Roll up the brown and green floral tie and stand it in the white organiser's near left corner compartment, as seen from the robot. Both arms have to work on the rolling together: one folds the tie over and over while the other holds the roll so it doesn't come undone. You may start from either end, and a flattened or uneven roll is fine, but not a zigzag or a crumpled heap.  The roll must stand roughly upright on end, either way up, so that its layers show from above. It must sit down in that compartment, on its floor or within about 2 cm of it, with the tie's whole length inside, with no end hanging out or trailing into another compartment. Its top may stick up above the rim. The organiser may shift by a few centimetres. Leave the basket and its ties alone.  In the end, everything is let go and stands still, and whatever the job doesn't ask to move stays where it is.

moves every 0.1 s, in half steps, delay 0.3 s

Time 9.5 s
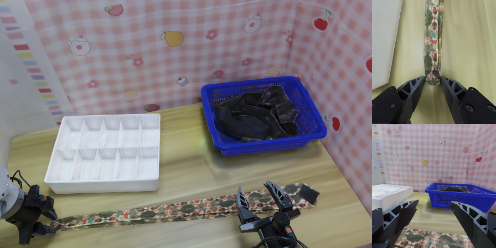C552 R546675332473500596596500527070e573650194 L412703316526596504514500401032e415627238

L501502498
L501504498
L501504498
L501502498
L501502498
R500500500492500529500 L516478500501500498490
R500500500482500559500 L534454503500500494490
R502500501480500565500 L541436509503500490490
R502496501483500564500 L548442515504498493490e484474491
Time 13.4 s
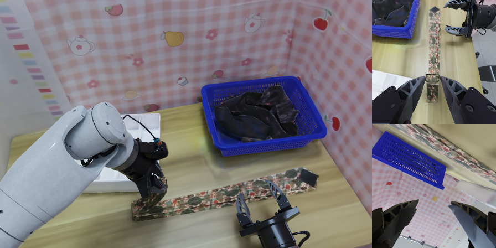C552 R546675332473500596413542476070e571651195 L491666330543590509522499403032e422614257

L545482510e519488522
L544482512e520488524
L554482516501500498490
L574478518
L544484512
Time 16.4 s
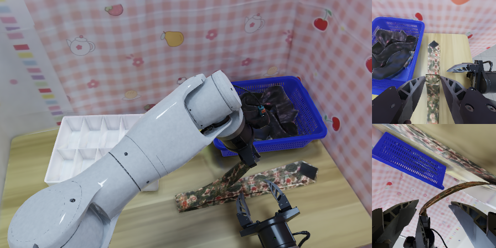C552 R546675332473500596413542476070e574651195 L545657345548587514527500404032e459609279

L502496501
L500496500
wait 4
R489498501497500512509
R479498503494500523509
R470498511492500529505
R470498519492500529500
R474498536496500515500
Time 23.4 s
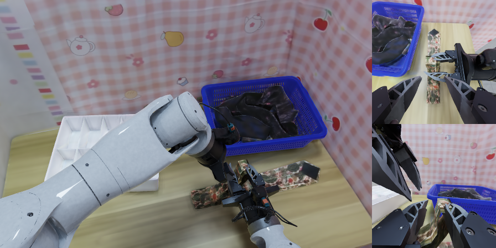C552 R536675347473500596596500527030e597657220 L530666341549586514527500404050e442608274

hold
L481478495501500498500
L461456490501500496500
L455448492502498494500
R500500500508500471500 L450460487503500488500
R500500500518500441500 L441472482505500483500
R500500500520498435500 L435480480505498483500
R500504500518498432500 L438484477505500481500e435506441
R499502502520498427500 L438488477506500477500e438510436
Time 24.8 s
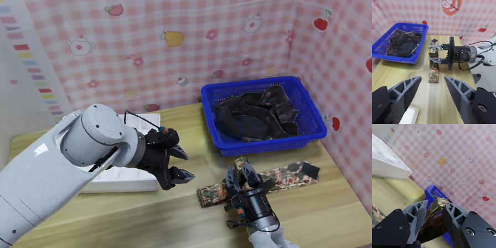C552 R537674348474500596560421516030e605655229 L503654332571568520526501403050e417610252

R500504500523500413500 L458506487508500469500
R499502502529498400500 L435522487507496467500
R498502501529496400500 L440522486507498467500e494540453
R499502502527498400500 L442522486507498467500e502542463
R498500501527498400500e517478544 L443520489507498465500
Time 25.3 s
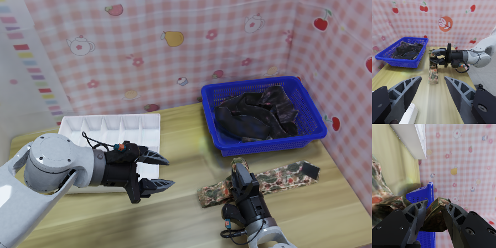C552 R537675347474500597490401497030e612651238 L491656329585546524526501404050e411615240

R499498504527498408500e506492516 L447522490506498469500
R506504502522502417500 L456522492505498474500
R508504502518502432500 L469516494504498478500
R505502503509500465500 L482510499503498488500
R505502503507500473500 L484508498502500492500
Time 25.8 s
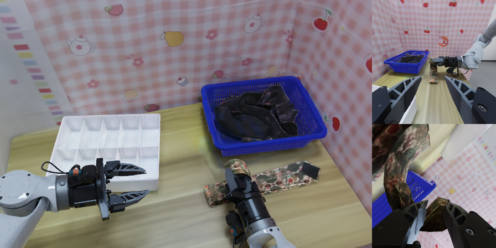C552 R536675347473500596420445477030e617646250 L478659326595518526526500404050e411623233

R504502501509500465500 L485504496503500488500
R504504501509500467500 L484508498503498488500
R504502501507502475500 L488508497502500492500
R506502502506502479500 L490504499502500494500
R504502501505500481500 L490504499502500494500
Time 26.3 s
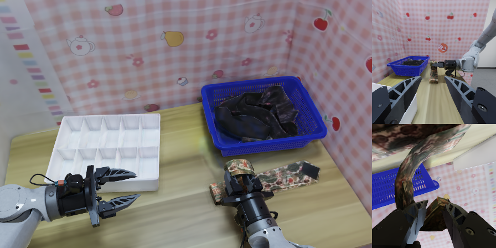C552 R536674347473500596406477473030e617645251 L473661324596506527527500404050e413627233

R504502501505500481500 L492504498502500492500
R505502503505500481500 L492504498502500492500
R505504503504500485500 L492504500
R506504502513502450500e503496503 L496502501
R504504501524502411500
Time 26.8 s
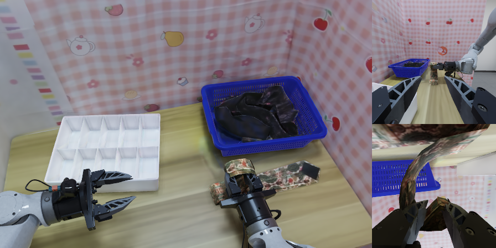C552 R536674347472500596404492472030e618644252 L471662324596501527527500404050e415629234

R506500502515500444500
R505498503504500486500
hold
hold
hold
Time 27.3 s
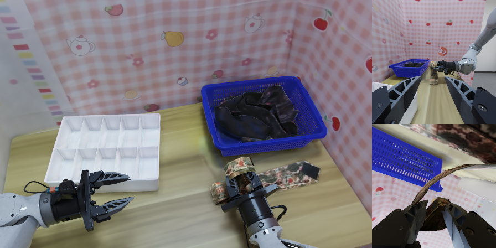C552 R536675347473500596409534474030e619643254 L470662324596500527527500404050e415630234

hold
R498464499
R492428498
R485404496
R480406497504498501500
R471408494504494501500
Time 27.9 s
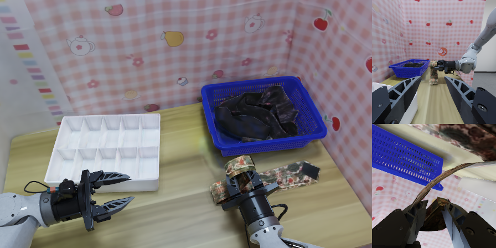C552 R535668347473501596410534474030e620641255 L470662324596500527527500404050e415630234

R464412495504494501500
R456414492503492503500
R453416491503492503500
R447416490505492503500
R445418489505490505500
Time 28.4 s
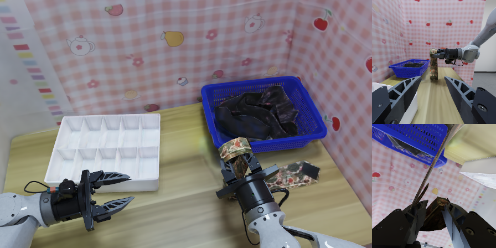C552 R527646345469500595411535471030e621639258 L470662324596500527527500404050e415630234

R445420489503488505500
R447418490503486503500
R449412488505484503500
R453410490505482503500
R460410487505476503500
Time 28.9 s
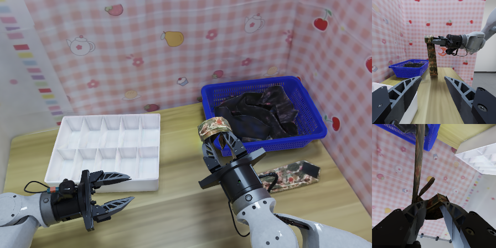C552 R514629343460498592414535463030e617640264 L470662324596500527527500404050e415630234

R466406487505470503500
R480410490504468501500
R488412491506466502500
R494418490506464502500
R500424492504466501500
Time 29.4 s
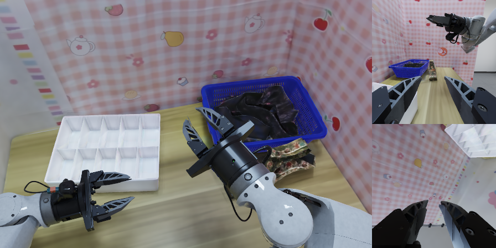C552 R504609339439496579425533443030e618634270 L470662324596500527527500404050e415630234

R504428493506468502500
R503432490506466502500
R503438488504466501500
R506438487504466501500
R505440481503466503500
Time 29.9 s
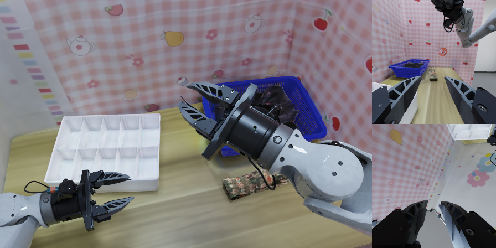C552 R501591334415493553448533421030e625621272 L470662324596500527527500404050e415630234

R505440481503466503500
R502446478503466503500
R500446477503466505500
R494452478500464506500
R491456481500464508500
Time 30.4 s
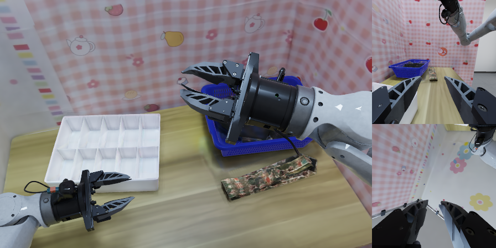C552 R501576326402492519479534408030e624617277 L470662324596500527527500404050e415630234

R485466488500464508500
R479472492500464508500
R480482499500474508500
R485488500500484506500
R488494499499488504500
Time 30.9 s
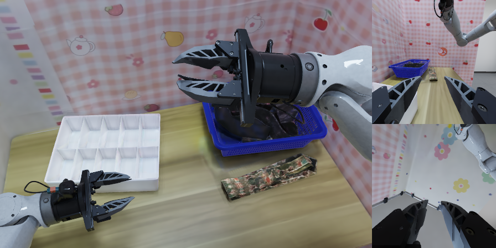C552 R498569321402487489507533406030e616619285 L470662324596500527527500404050e415630234

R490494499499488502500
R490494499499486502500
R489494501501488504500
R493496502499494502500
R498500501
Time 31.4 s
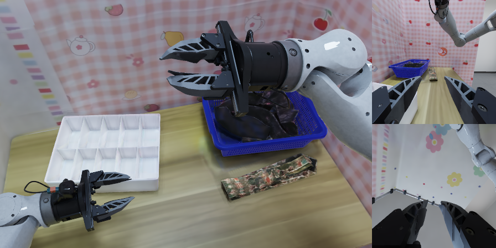C552 R495567321404484476518533407030e608620292 L470662324596500527527500404050e415630234

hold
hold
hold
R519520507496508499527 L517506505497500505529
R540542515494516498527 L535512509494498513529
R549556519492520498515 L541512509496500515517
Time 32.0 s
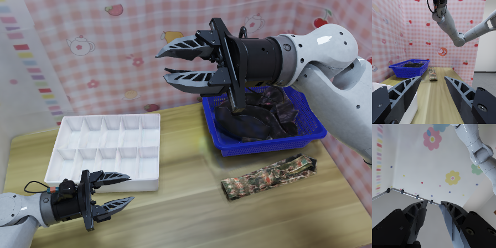C552 R494567321405483473520533408030e608620291 L470662324596500527527500404050e415630234

R549558519490520497500 L539510508495500517500
R549558517491520495500 L541512511495500517500
R549558517491518495500 L541510509496500515500
R549558517491518495500 L541512509496500515500
R549560519491520495500 L543510509495500517500
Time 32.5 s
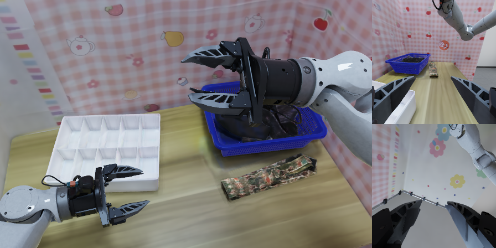C552 R505578325402483490505528404055e619620281 L480666327595514528528500404078e414628235

R547558517491520495500 L543510509495500517500
R548562515488520497500 L543510509496500515500
R548564515488520497500 L543512509496500515500
R544568514487518494500 L543510509496500515500
R543570511488518493500 L543510509495500517500e512506516
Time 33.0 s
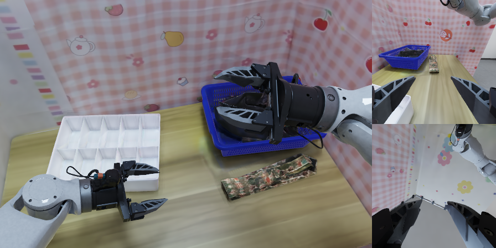C552 R518589330402483508488521403055e631607268 L490670330591530528530499404078e415626237

R541578509488520491500 L543512511495500517500e514508518
R541584509486518490500 L542508513496498514500
R544566508486520498500 L541512511496498515500
R543560509487524501500 L541514509495500517500
R540558505490520499500 L541512509495500517500
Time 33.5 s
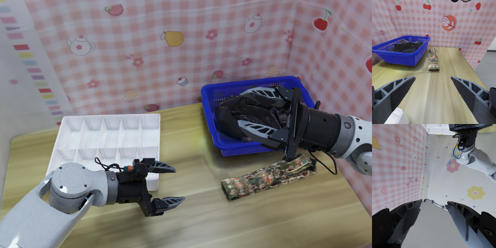C552 R531606334405486529469511405055e635577263 L501674333585546527531499405078e418627243

R539560502489520501500 L539514510495500517500
R540562505489524503500e506514491 L541516511495500517500
R535560499487520503500e509522490 L537514510496500515500
R533554499488522507500 L536518512495500517500
R533558499490526508500 L536524514495498519500
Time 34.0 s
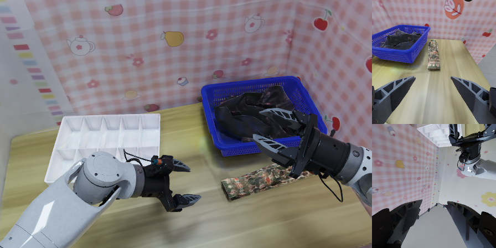C552 R541619336413488547452504412055e634575262 L511677335577558525532499405078e422627250

R524554494488520505500 L533518509496500515500e532508527
R525556492488520507500 L529520508495500517500e536508528
R531560494488524507500 L534524511493498519500
R525556492488520507500 L532520511496498515500
R523554492490520508500e508544494 L527526509496498515500
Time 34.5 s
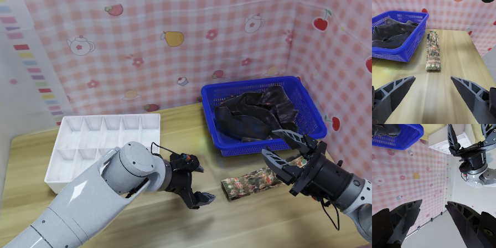C552 R549632337425489565435494424055e636581261 L519683337567571523532500405078e431627258

R529562491487526509500 L526534511493498519500
R520548493490520508500 L525526507496500515500
R519548493490518508500 L522526510495500517500
R529560493489524510500 L524534511494498521500
R521552491490520508500 L525524507496500515500
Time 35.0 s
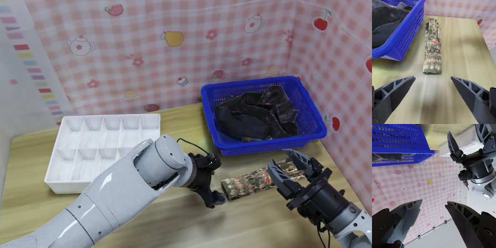C552 R556646335440492579422483439055e637591260 L528689339556580519533500406078e441627266

R521552491490520508500 L512520507498500508500
R527556493490524508500 L502520509
R522552489490520508500 L505518503
R519544491492516506500 L504516501
R518538494492516506500 L503516503
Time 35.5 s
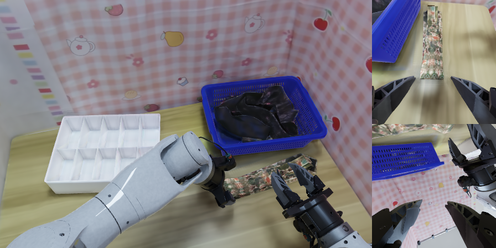C552 R562659334458495590413473458055e637602259 L532695341548586517533500406078e450626271

R516536494493514504500 L503514503
R512526495495510503500 L503512503
R511522497497508503500 L501508502
R507518498497508503500e497524481 L501508502
R505512497 L499506502
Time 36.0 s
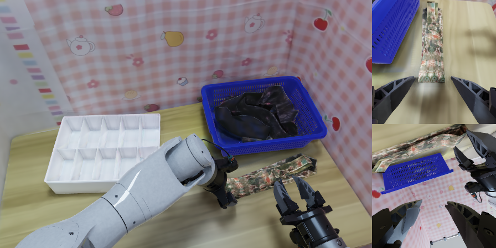C552 R567668333470499595410467472055e636611255 L534698341548586517533500406078e452626271

R503506497 L502508501e501492504
L501510502e503492505
L499510504
L501510504
Re501506482 L503510503
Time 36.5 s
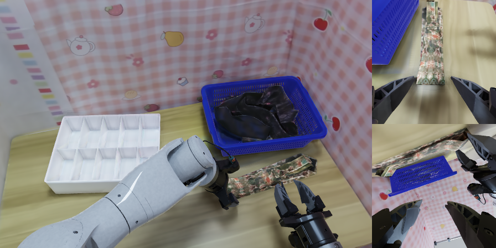C552 R568670333473500596410466475055e636614253 L535700341548586516533500406078e454626271

Re501508480 L501510502
R502504499 L499508502
L498504501
hold
hold
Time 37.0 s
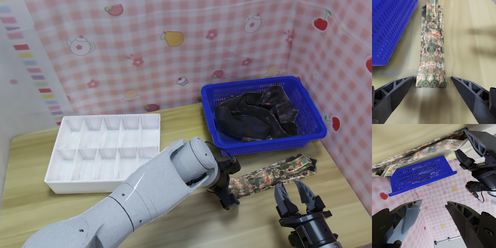C552 R568670332473500596410466475055e636615251 L535701342548586517534500406078e455626272

hold
hold
hold
hold
hold
